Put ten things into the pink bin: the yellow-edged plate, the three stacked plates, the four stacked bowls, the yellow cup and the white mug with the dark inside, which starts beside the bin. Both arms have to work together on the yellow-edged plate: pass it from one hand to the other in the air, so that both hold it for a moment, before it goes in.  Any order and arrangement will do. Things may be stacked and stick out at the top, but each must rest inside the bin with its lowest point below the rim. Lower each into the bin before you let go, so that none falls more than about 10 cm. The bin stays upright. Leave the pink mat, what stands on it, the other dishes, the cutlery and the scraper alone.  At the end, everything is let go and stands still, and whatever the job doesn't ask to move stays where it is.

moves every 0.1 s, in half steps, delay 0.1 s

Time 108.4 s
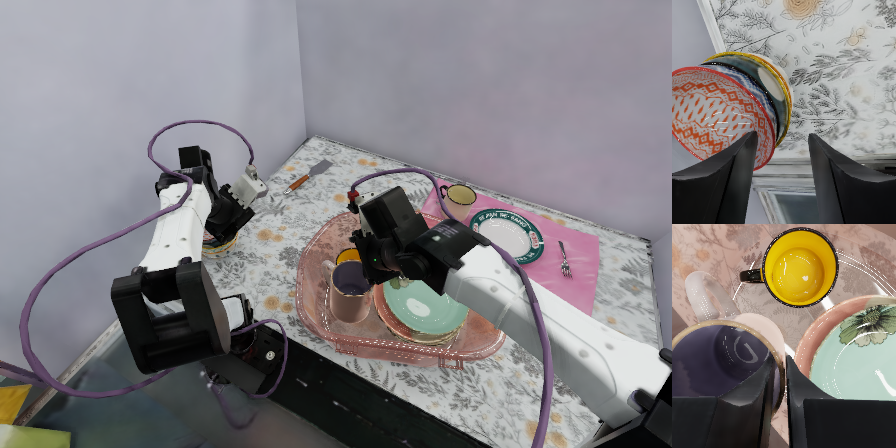C551 R516641333472580553590503544007 L434653368509588547572527436041

R496546500505504509494 L493506517520502496500
R493544504506504511494 L494514523522504495500
R493556504506504511494 L493524524522504495500
R499566498501504506494 L491534530519504497500
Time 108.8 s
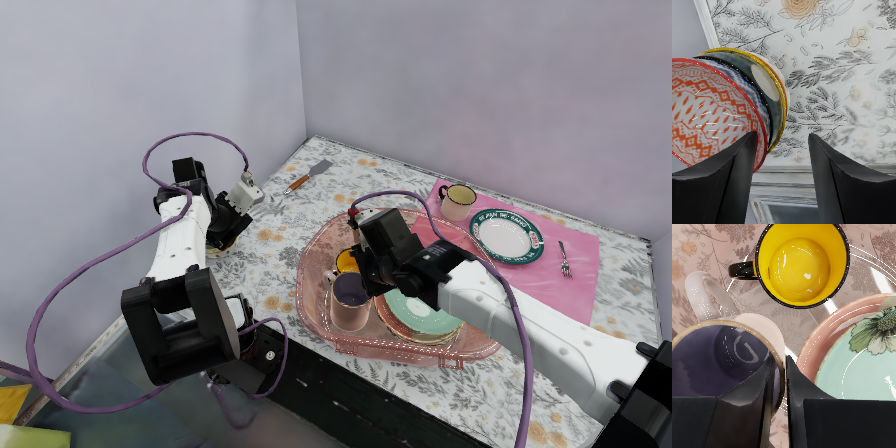C551 R516651333471580553590504543007 L433657367512585551573527438041

R501566497500504504494 L488538541518504499500
R499550498500504504494 L489532542516504500500
R497544499 L490526537512502501500
R499532498499504503516 L495510528510502501500
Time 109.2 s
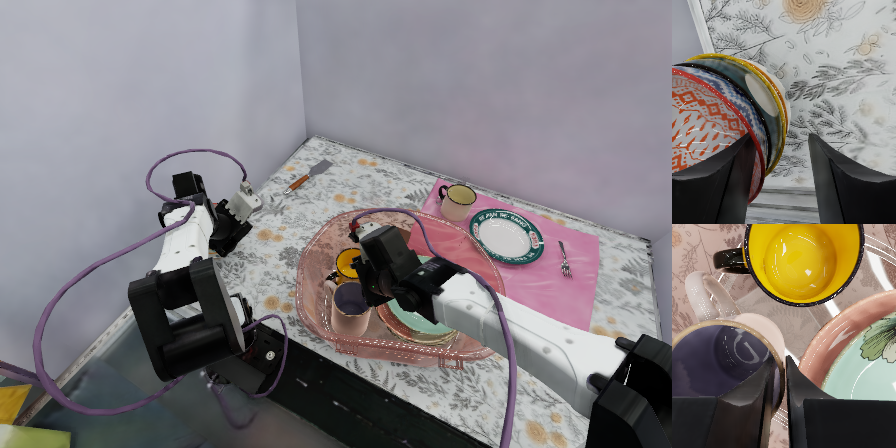C551 R516657332470578554590504543007 L431664370513583555573530439041

R502530495496504502516 L498502522510502501500
R506532490495504498514 L498498517507502501500
R512536484491504496500 L499496514507502501500
R516542480487504493500 L499496512
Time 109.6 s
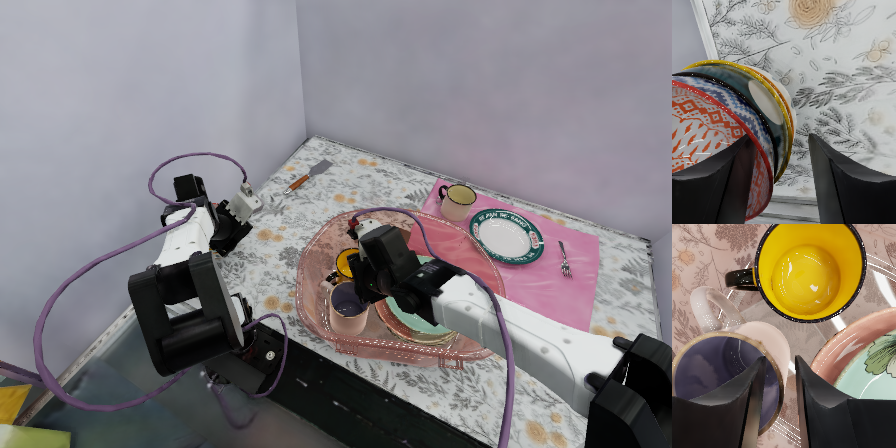C551 R514656334467575557590506543021 L431665371513582556573531439041

R520544478486504491500 L499496512
R519544476486502491500 L499496510
R522526477486502491500 L499494510
R522510477485502490500 L499496510
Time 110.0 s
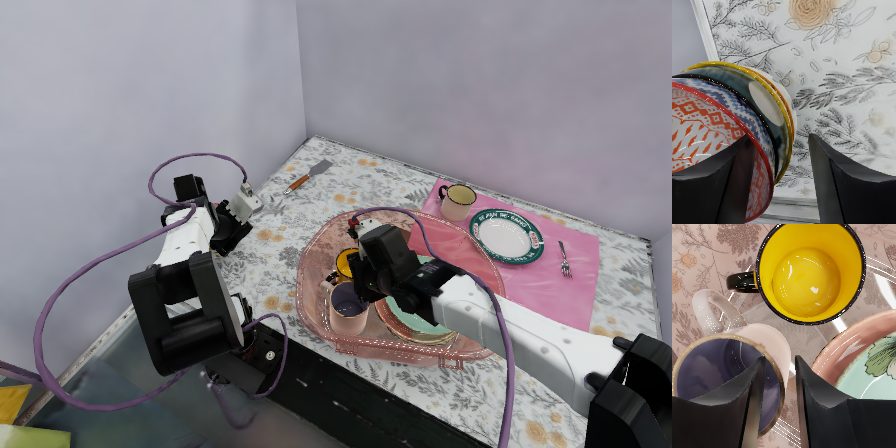C551 R514656334467575557590507543021 L431665371513581557573531439041

R536482474485506490500 L499494510
R548456474485510490500 L499494510
R549458476488510491500 L499494510
R574462469489518492500 L499494510
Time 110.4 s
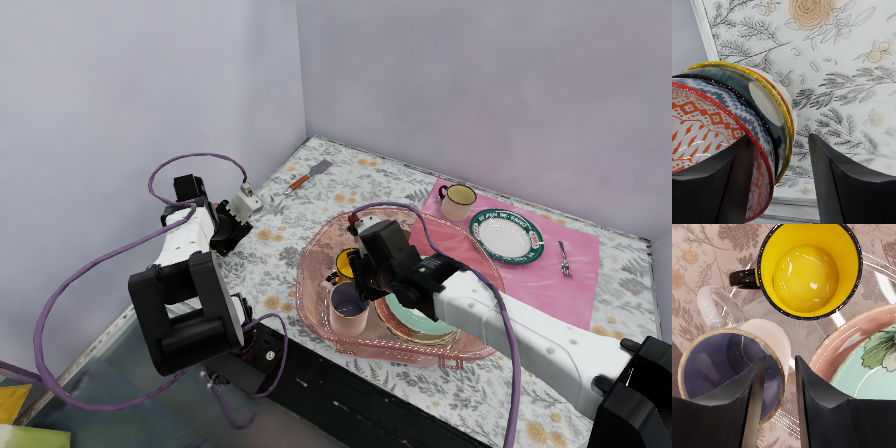C551 R514651334468576556590506543021 L431665371513581557573531439041

R599474465489526492500 L499496510
R621484462488532491500 L499496510
R630496459487536489500 L499496507
R633508456484538488500 L498498505
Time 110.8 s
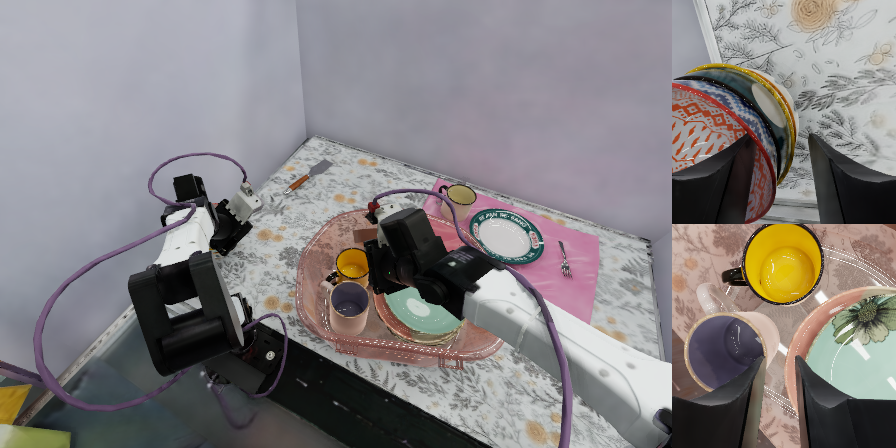C551 R525642332471574561594508534021 L431665372513581558572532439041

R632516454483540486500 L500498504
R607524458483532486500 L500498504
R606522457483532486500 L500498504
R608520456484532488500 L500498504
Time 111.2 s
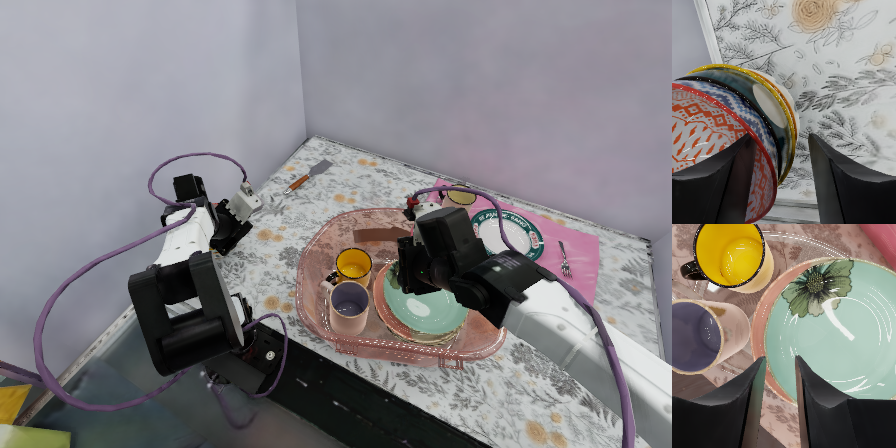C551 R537638330480574564597508522021 L431665372513581558572532439041

R623520454484536488500 L500498504
R606520457484532488500 L500498504
R603518456485532490500
R602520454483532489500
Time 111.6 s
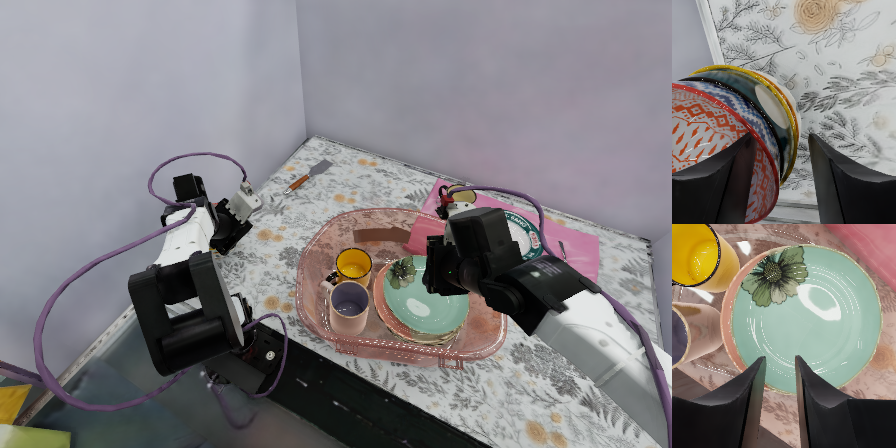C551 R550635328489574566599508508021 L431664373513580558572533439041

R617520451481534490500
R601522455481530490500
R599520451484530491500
R597522448482530492500
